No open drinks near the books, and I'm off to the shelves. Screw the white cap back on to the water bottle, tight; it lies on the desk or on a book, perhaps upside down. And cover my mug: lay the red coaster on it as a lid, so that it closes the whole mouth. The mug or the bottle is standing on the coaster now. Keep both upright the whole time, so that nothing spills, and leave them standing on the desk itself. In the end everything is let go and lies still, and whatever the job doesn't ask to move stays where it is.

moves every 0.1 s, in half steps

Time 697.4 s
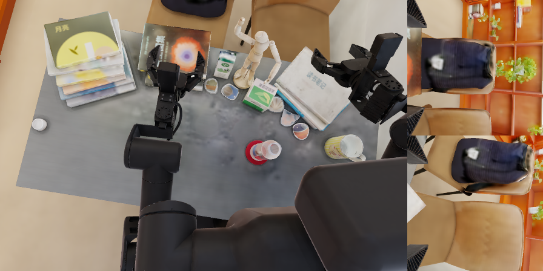C583 R601672338486557581599502515108e627665220 L492673337514528595599500486108e477665192

R497486516505498514492 L491514487494498494461
R492474534510498529492 L481528475489494487461
R500470542510500533493 L474538465485492485466
R496470544510498535500e522492501 L474538463483492483481e475486473
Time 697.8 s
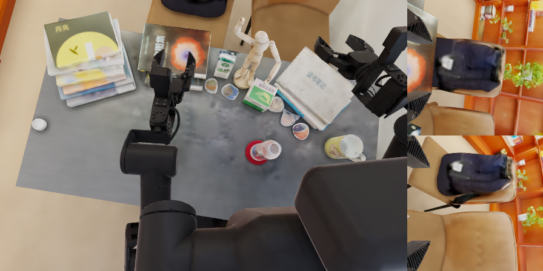C583 R598666345474547584596520518100e627665220 L489678332513534593599489490072e478664189

R495462548514496537500e526490505 L470540460483490483500e463482474
R501468548512496535500 L464542460483492487500
R495468546512494537500 L466546458481492485500
R493460550514494537500 L462542458481492485500
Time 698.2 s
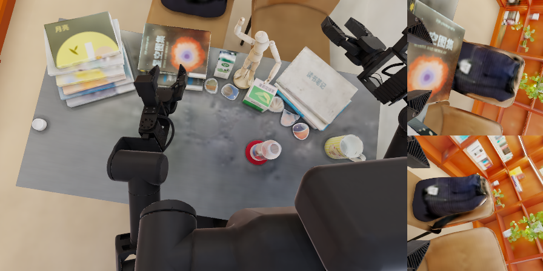C583 R597658354460530587587542526100e629664222 L483687324513544589597477497070e475661184

R493462550512492535500e509494527 L460542458483492485500e471482476
R491460550512490535500e512492531 L456540458483492487500e459478478
R493466546512488531500 L450548453479494489500
R488466543512488531500 L450544455481494489500
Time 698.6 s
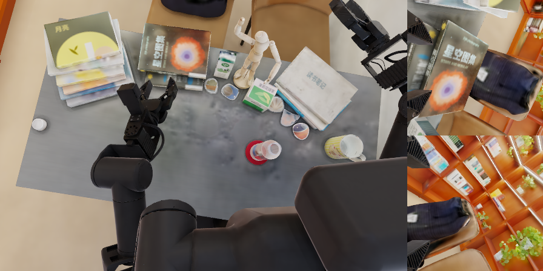C583 R595650363448510585572559537100e630663228 L475695315514554583594467505070e470658180

R488466539512488531500 L446538459481492489500
R486468535514486529500e506490534 L446538459481494489500e462480490
R488472531513484525500e514486535 L442532463482494491500e450476493
R487480525511484521500 L436536458480496493500
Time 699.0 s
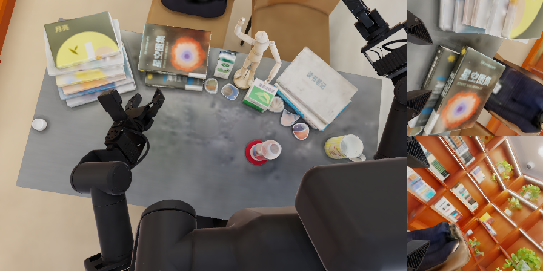C583 R592644370439491578554567550100e630661235 L465702307516563576591461513070e464655179

R487478521513484521500 L438532461482496493500
R485482517513482519500 L436526466482496495500
R485486511513482517500 L436522468482498495500
R488488507513482515500 L431516472484498497500
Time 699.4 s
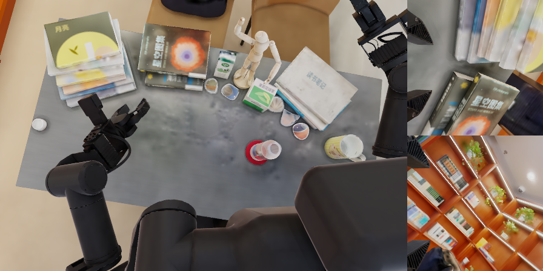C583 R589639372431474568537568563100e630659242 L453708300518572567589459520070e458653181

R488494499511480511500e516480533 L429514474486500497500
R486496495512480509500e516478533 L431512474486500497500
R487502489514480505500 L429510476486500499500
R483506485514480505500 L431508478486502499500
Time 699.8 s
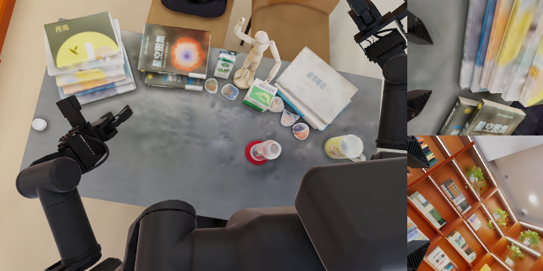C583 R586639369424463554523563575100e631655248 L440710294520578559588460523070e449648184

R485508479512478503500 L429504480486504499500e437456519
R485510475512478501500 L427502482486504499500e435448518
R488512471514480499500 L425504478486504503500
R484516465514478499500 L429504478486504503500
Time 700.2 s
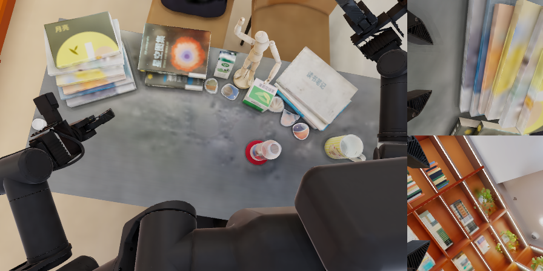C583 R583640363417458537509555583100e632652253 L426711291522583551589462524070e437639189

R484522459514476497500 L429502480486504503500
R484522457516478495500 L427500482486506503500
R485526451516478493500 L427500482486508505500e448434529
R483530445516476493500 L427498484488508505500e452432531
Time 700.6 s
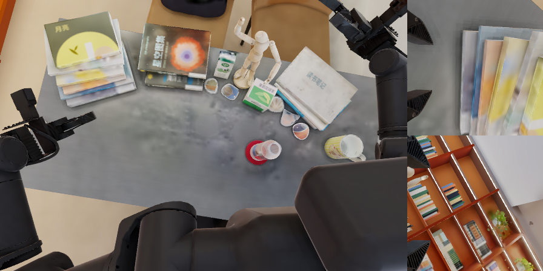C583 R580645352411457517496544590100e631650257 L411710289522588543591466523070e427629195

R483532441517476491500 L433500482488508505500
R483532441517476489500 L433500482486508507500
R485532439517476489500 L439498487488508507500
R487534441517478489500 L441496489490508507500
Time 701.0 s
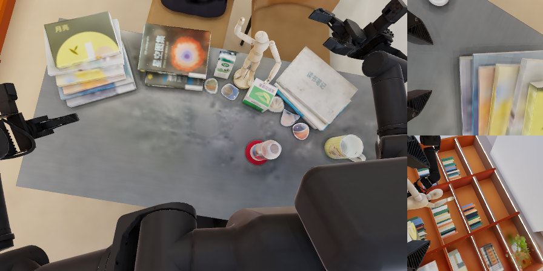C583 R577651339407463496482533593100e631649258 L399709286521591535594471520070e421618202

R485534439517478489500 L447498487490510507500
R487534439515478489500 L449496489490510507500
R487536439515478489500e534476506 L453496489490508507500
R488540435515478487500 L454496491490508507500
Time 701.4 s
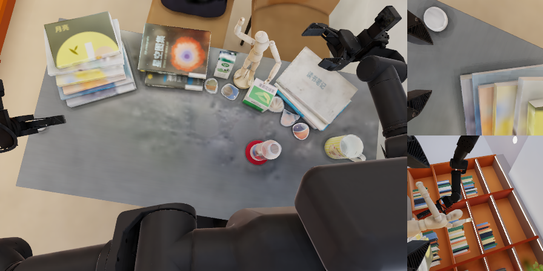C583 R575657327407470478470523593100e634646259 L389708285518594528596477515070e418611210

R486546431515476485500 L458494496492510508500
R488540431517476487500e533460520 L458494496492510508500
R488546431515474483500 L462496494492510508500
R490544433515476483500 L464496494494510508500
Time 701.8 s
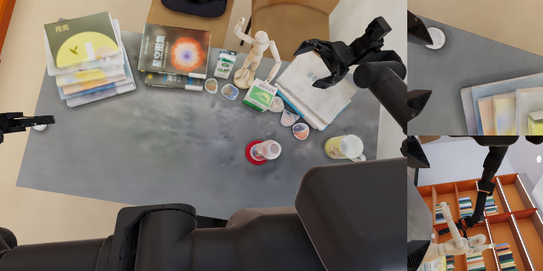C583 R572665314410482461458515590100e640640262 L382706285516596522598482509070e416603218

R488540433517476487500 L468498494494510508500
R490536435517476489500 L468498492492510508500
R492536433517474489500 L467494486491508510500
R496520462508484492500 L479508483490508507500e504482532
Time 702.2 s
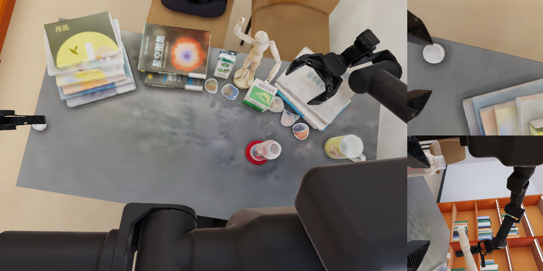C583 R570672301416494446446509584100e642636264 L376705284512598518599487503070e417595226

R496522462508486492500 L488506493494506504500
R493528448515482491500 L480502497492510508500
R492534435517478489500 L480502495492510508500
R491532437517476489500 L484502495494512508500
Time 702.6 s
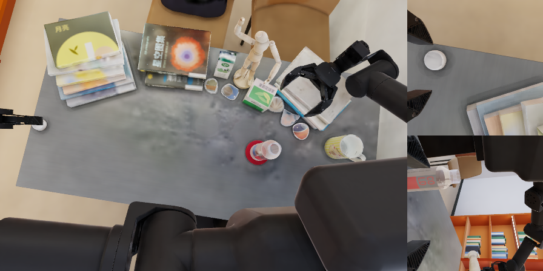C583 R568678291424505435435505576100e643635264 L373706284508599513600492497070e418593231

R491532437517476491500 L486502495494512508500
R494518464510486495500 L492502498496506504500
R496516468508488494500 L494502498496506504500
R496520464512486493500 L494502498496508506500
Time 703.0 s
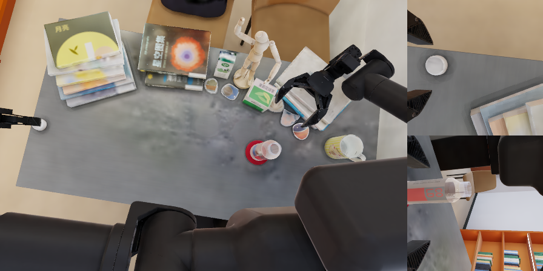C583 R567683282433515428427502568100e644634264 L371706284505599509600495492070e418592233

R494518462510484495500 L494502500496508506500
R499510478506490498500 L498502500498504504500
R497508482504492498500 L498502498498504504500
R497510480506492496500e499486512
